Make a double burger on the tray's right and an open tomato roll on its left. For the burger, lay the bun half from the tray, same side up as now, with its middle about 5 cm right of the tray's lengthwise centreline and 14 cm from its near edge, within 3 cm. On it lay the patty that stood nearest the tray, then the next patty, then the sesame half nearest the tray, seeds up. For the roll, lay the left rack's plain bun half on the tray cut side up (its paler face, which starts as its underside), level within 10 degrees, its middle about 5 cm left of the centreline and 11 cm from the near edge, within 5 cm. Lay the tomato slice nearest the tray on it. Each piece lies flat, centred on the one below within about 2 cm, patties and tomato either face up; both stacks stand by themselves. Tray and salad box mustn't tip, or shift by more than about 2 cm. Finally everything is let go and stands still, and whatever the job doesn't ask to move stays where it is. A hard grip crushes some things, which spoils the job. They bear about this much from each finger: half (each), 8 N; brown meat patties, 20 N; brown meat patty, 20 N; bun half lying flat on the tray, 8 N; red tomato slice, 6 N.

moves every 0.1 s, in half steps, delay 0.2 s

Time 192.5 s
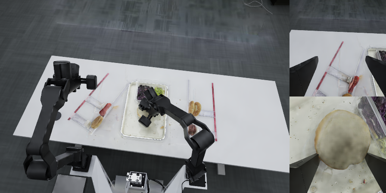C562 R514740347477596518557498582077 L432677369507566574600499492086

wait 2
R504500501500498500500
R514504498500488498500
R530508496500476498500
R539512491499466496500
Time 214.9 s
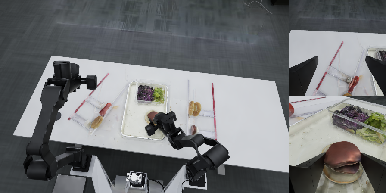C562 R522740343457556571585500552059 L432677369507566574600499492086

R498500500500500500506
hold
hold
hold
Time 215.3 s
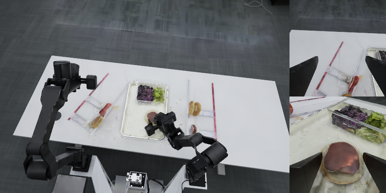C562 R522741343457556571586499552071 L432677369507566574600499492086

hold
hold
R510458486500502500516
R516418472500500500516
R528400480488496485507
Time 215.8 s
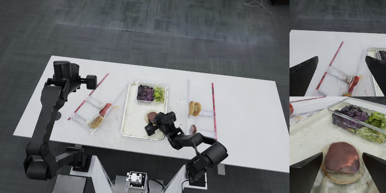C562 R522739343457555572585500552074 L432677369507566574600499492086

R530394496480492474500
R520432501485494482500
R506478499495496495500
hold
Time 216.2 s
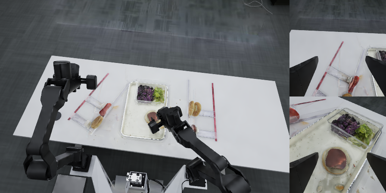C562 R527721340462565565584495554086 L432677369507566574600499492086

hold
hold
hold
R504504501499500496500
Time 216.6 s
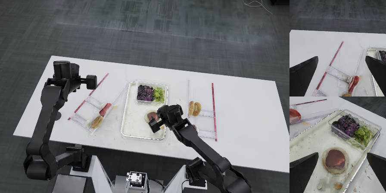C562 R527719341461566565583495555086 L432677369507566574600499492086

R512504511498500488500
R521504521497498476500
R532504530493496465500
R545508534488494455500
R556508539485490448500
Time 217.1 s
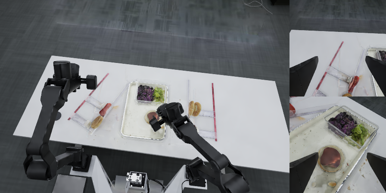C562 R530720343468571563582487556086 L432677369507566574600499492086

R564506538480486444500
R573506534474482441500
R579504532468478440500
R582502527462476443500
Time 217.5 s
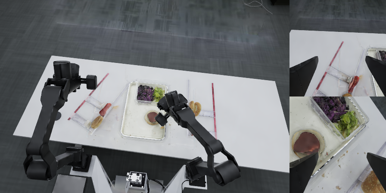C562 R544721351496587549566466567086 L432677369507566574600499492086

R583500519457472449500
R581496513455470454500
R576494508454470460500
R569492505455472466500
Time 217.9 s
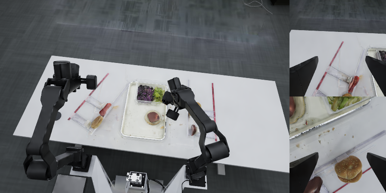C562 R558722355519594527542467585086 L432677369507566574600499492086

R561492502458476475500
R551492501465480481500
R536494499472484488500
R522496501485490492500
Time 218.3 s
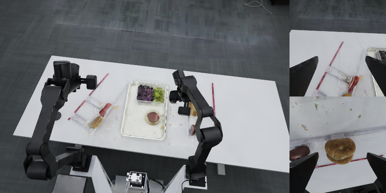C562 R572721356537593503520489597086 L432677369507566574600499492086

R510498501494496497500
hold
hold
hold
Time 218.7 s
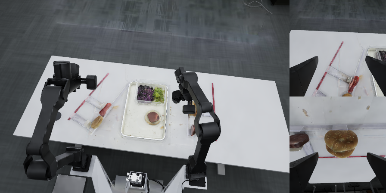C562 R576720356541591496514498599086 L432677369507566574600499492086

hold
R504516501
R516552500500498500500
R527580494
R525570493500496500500
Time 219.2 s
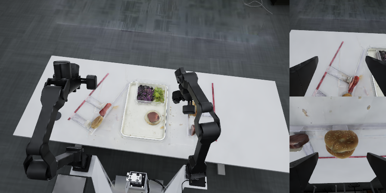C562 R576722356541591496514498599086 L432677369507566574600499492086

R514534496
R504506499
hold
hold
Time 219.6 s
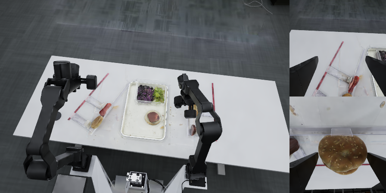C562 R580733355541591497512498599086 L432677369507566574600499492086

hold
R500500500500500500490
R500500500500500500490
hold
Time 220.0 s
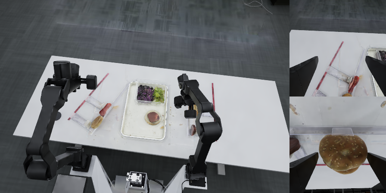C562 R580733355541591497511498599083 L432677369507566574600499492086

hold
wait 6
R500454498
R499408496
R489384493516508502500
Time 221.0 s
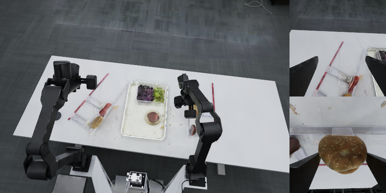C562 R580731355541591498511497599077 L432677369507566574600499492086

R479386491531514504500
R454398488539514507500
R437406480540512509500
R428410477540510511500
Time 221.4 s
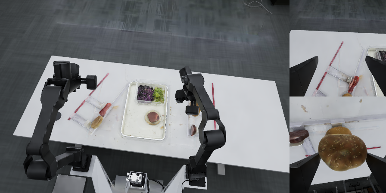C562 R577710354540591507517485597077 L432677369507566574600499492086

R429410479540508513500
R458444488523504509500
R485482496506502503500
hold
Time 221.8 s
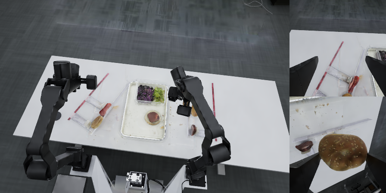C562 R564693350534589529525462589077 L432677369507566574600499492086

hold
hold
hold
R498500502
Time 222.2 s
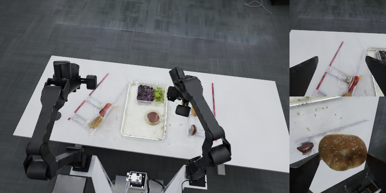C562 R563692349534589529526461589077 L432677369507566574600499492086

R495506505505502503500
R489514508509504507500
R482522513512506511500
R474528514514506514500
R470532516517508518500
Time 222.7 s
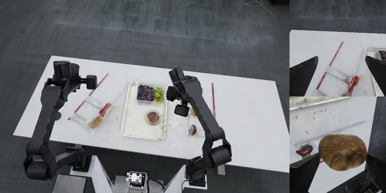C562 R561694350532589532529459586077 L432677369507566574600499492086

R466536517517510520500
R462540517519510524500
R457544514520510528500
R453546512520510530500
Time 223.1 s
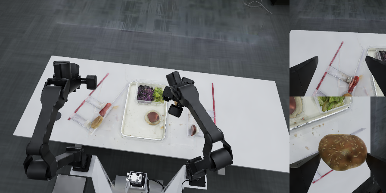C562 R555700353523588540539453579077 L432677369507566574600499492086

R453546510520512532500
R452546506521512534500
R452544502521510537500
R453540496519510538500
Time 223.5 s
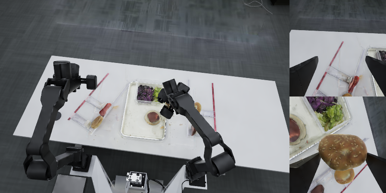C562 R546710356509585552555452569077 L432677369507566574600499492086

R454538490518508540500
R456536486518506540500
R459534481516506540500
R465528477513506539500
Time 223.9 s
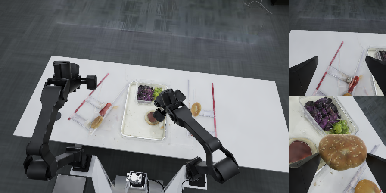C562 R537718355492577563571460558077 L432677369507566574600499492086

R468524474511504537500
R472522470509502537500
R476518469509500535500
R477514467506500531500
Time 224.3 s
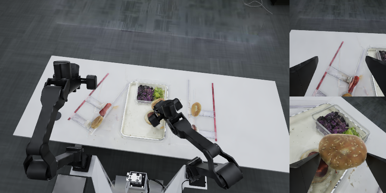C562 R530723350475566571581475552077 L432677369507566574600499492086

R482510468506500527500
R486508472505500525500
R491506475503498522500
R493502479502498518500
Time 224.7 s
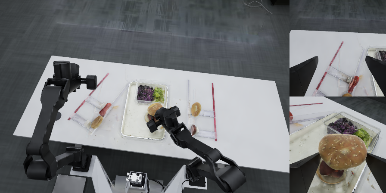C562 R525726343461555574586492551077 L432677369507566574600499492086

R496502482502500512500
R497502490501500508500
R499502496
hold
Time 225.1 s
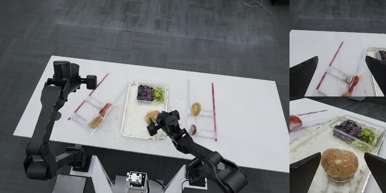C562 R524726340455549574586499552076 L432677369507566574600499492086

hold
hold
hold
R505510491495496497510
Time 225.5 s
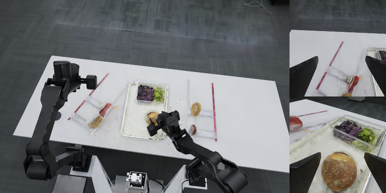C562 R524726340455549575586500552076 L432677369507566574600499492086

R508520485491492493510
R510524483489490491506
R508524485491492491500
R506520487491492493500
R506518487493494495500
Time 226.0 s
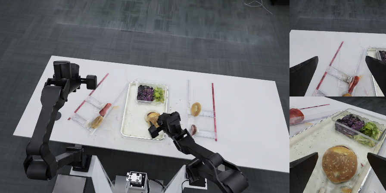C562 R525730337454555569583499556087 L432677369507566574600499492086

R505516491491494493500
R503516495491492491500
R504516497491492491500
R503516495491492493500
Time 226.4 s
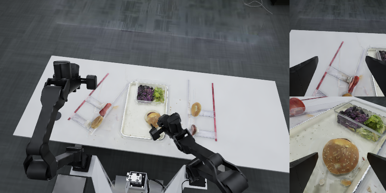C562 R526733335453561564580499560087 L432677369507566574600499492086

R504514497493494495500
R502512498493494495500
R502510498493494495500
R500510498495496497500
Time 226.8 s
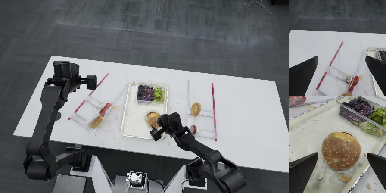C562 R527736335453567558577499564087 L432677369507566574600499492086

R500510500497498496500
R500510500497498496500
R500508502497496496500
R498508502496496499500
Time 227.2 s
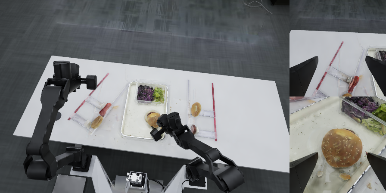C562 R527738334453570555575499566087 L432677369507566574600499492086

R498510500496496499500
R500510500
R502508500497498496500
R500508500
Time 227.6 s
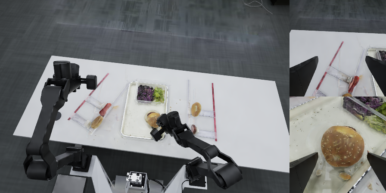C562 R527740334453572552574499568087 L432677369507566574600499492086

R500510500
R500508500
hold
hold
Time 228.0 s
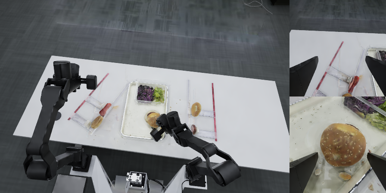C562 R527742334454573551573499568087 L432677369507566574600499492086

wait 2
R499500504
R497498506
R497496506
R496498503500500500491
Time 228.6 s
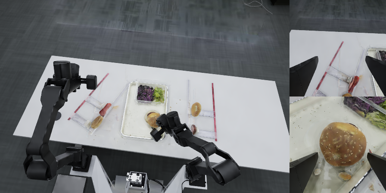C562 R527742335454573551573499568087 L432677369507566574600499492086

R498500500500500500491
hold
hold
hold
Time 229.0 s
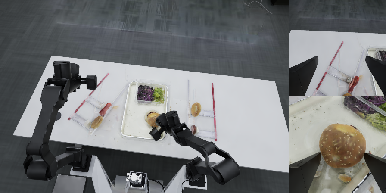C562 R527742335454573551573499568077 L432677369507566574600499492086

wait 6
R500500502500500500505
R500500502500500500505
R498500500500500500496
R498500500500500500495
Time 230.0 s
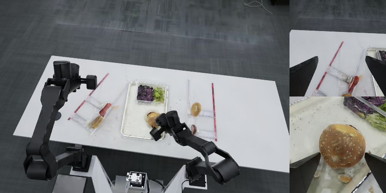C562 R527742335454573551573499568081 L432677369507566574600499492086

hold
hold
hold
hold
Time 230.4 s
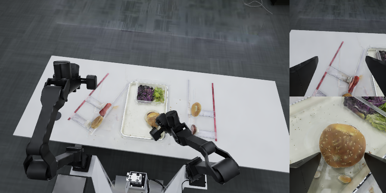C562 R526742335454573551573499568077 L432677369507566574600499492086

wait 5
R500500500500500500505
R500500500500500500505
R500500500500500500496
R500500500500500500494
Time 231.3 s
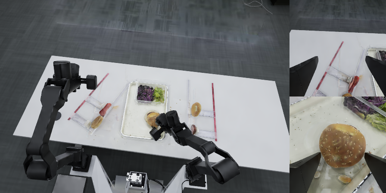C562 R526742335454573551573499568079 L432677369507566574600499492086

hold
hold
hold
hold
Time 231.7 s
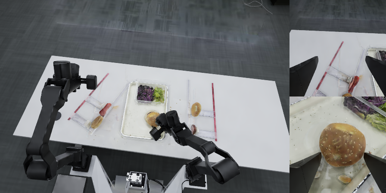C562 R526742335454573551573499568075 L432677369507566574600499492086

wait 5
R500500500500500500505
R498500502500500500505
R498500502500500500496
R500500500500500500495
hold
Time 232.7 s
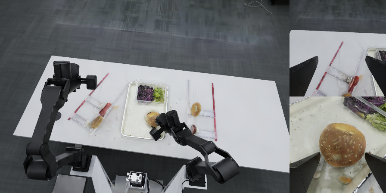C562 R526742336454573551573499568077 L432677369507566574600499492086

hold
hold
hold
hold
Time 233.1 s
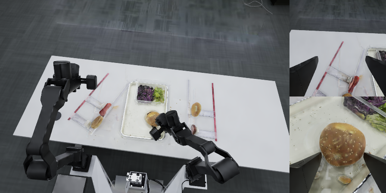C562 R526742336454573551573499568074 L432677369507566574600499492086

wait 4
R500500500500500500512
R500500500500500500512
R500500500500500500506
hold
hold
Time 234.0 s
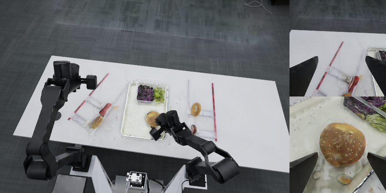C562 R526742336454573551573499568087 L432677369507566574600499492086

hold
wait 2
R496500503
R495500505
R493498509
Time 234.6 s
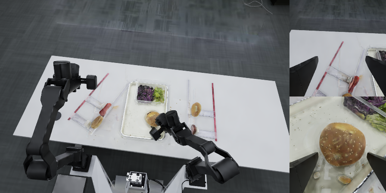C562 R526742336454573551573499568086 L432677369507566574600499492086

R495500507
R495500507
R493500507
R495498507
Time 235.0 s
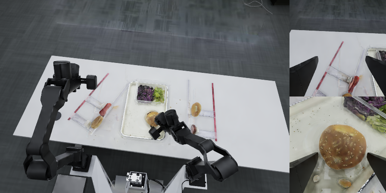C562 R525742337454573551573499568086 L432677369507566574600499492086

R497498505
hold
R498498500500500500495
R498498500500500500495
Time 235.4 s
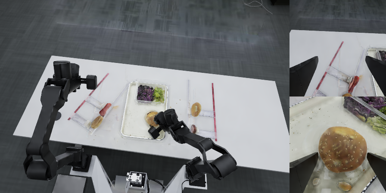C562 R525742338454573551573499568086 L432677369507566574600499492086

hold
hold
hold
hold
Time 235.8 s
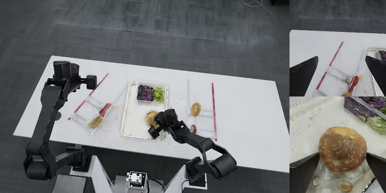C562 R524742338454573550573499568080 L432677369507566574600499492086

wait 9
R500496502
R501492504
R499492506
R497496508
R497498508
R497500508
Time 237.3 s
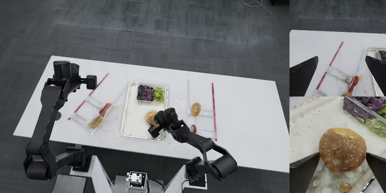C562 R524741339454573551573499568080 L432677369507566574600499492086

R499502508
R497502508
R499502506
R499504504
